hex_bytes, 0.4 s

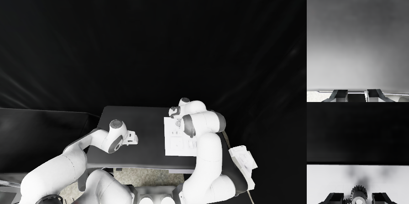R 275 1051 697, -1 100 0, 100 1 -1, 31. L -199 888 364, 0 100 -1, 100 0 2, 21. Camera 1089, 1 75 66, 100 -1 0

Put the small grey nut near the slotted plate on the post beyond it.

5607D97BF7EC80A80F987800800800800800800B7E
